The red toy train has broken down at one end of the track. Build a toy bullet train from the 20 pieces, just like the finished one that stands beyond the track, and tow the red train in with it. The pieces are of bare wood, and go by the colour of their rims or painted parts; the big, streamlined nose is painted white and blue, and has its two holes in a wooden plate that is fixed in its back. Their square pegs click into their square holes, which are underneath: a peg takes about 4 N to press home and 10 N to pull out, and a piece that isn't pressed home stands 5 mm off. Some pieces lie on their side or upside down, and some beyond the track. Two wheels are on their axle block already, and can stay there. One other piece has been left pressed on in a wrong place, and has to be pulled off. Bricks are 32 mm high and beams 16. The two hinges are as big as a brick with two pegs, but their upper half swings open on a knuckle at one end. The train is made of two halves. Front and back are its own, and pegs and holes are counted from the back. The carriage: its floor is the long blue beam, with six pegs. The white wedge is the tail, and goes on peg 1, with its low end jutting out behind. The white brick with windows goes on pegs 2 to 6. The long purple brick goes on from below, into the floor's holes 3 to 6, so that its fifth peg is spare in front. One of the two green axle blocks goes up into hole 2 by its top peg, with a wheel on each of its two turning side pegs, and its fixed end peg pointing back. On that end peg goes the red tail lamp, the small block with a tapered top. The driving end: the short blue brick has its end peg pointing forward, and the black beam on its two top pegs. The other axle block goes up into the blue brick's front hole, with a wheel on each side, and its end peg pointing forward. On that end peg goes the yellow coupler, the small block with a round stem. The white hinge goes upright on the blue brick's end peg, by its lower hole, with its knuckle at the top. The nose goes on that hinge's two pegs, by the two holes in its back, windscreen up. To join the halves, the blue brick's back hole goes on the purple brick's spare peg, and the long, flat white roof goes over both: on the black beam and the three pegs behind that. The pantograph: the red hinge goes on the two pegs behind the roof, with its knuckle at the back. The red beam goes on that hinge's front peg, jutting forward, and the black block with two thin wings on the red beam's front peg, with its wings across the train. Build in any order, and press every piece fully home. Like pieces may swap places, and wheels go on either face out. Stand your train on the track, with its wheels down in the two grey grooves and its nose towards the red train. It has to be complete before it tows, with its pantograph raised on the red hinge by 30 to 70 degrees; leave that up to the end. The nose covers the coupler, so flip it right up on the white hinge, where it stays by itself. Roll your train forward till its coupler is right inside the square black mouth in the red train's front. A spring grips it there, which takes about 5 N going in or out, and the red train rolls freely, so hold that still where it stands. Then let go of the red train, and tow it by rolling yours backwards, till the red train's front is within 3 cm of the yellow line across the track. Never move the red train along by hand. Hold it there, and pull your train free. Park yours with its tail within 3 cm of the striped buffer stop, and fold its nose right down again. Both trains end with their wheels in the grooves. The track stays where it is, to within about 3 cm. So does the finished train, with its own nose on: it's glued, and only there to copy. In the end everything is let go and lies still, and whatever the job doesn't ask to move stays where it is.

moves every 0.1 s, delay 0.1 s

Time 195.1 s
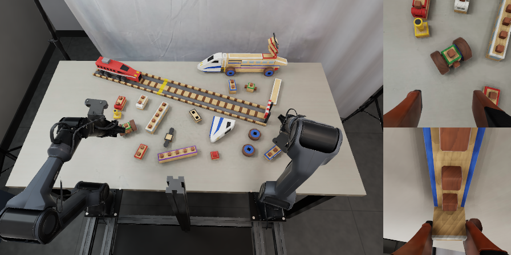C559 R603714370546582535440500580031 L420683361506587549599501486050

R500501499500501501490
R500500500
hold
hold
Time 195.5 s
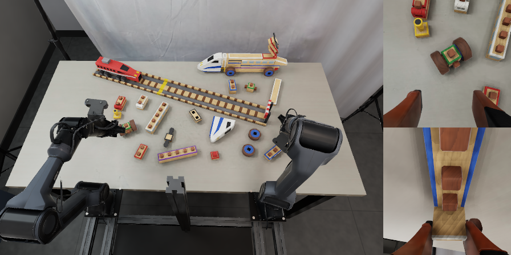C559 R603714370546582535440499580031 L420683361506587549599501486050

hold
hold
hold
R499500500500499500521
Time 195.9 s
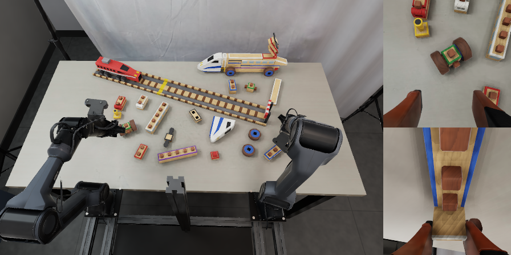C559 R604714370545582535440499580031 L420683361506587549599501486050

R498500501500498500521
R497500501500498500514
R497500501
R493491497500499500500
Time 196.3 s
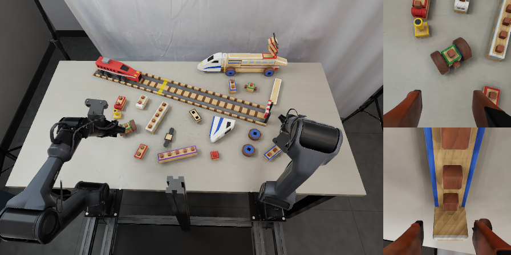C559 R604714369545582534441499580051 L420683361506587549599501486050

R489481493
R490477493504507502500
R494479493506513504500
R498484495508518506500
